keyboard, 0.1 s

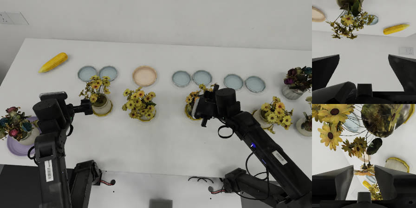R 179 699 383, -40 64 66, -27 61 -75, 34. L -312 624 339, -12 54 84, -99 0 -14, 87. Camera 889, 0 89 47, 100 0 0

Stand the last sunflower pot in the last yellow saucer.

R> f6 x34
